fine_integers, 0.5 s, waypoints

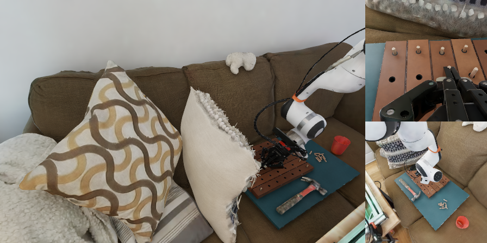R 465 71 97, 1 82 -58, 100 -1 1, 4. Camera 1 733 880, 70 -37 -60, -43 -90 5
46541,7072,9688,-16501,-16450,-8643,396

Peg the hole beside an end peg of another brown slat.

46514,7084,9205,-16489,-16499,-8587,27
